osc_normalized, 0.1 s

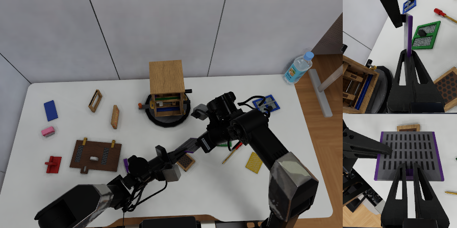R 303 -109 158, 8 49 -87, 61 -71 -34, 12. L 284 -59 131, 50 -85 -15, -72 -31 -62, 4. Camera 72 -12 879, 42 -1 -91, -5 -100 -1

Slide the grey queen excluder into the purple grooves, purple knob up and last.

[0.001, 0.002, 0.000, 0.000, 0.004, 0.000, 0.48, -0.002, -0.002, -0.002, 0.000, 0.000, 0.000, 1.00]
